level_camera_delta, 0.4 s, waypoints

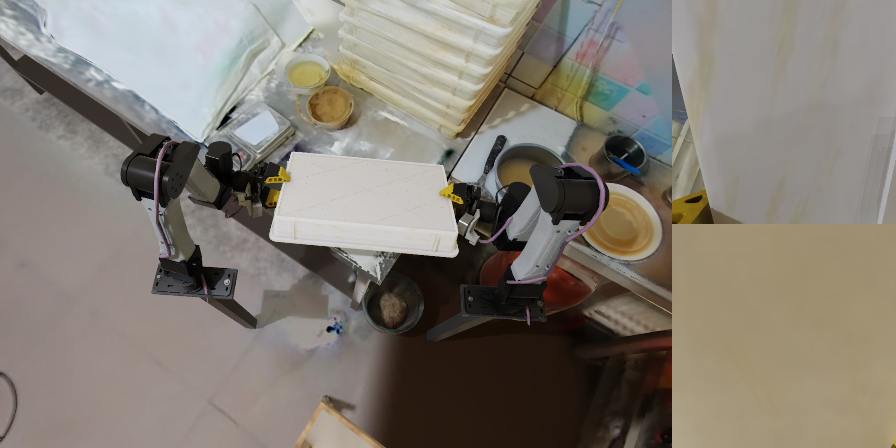R 286 918 442, -96 6 26, 4 -92 39, 57. L -126 910 478, 99 7 -13, -11 92 -38, 59. Camera 1003, 1 92 38, 100 -1 0

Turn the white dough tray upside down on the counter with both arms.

R497531490534488494494 L501518510536496497494
